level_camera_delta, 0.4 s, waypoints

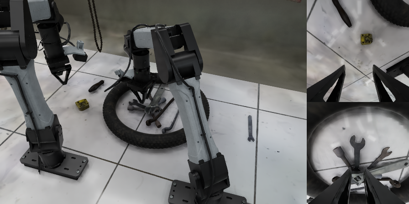R -38 594 701, 2 100 -5, 52 3 85, 29. L -329 505 717, 0 100 -1, 48 0 -88, 64. Camera 641, 0 66 75, 100 0 0

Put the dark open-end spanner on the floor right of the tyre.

R490494506504498502499 L500500500500500500500
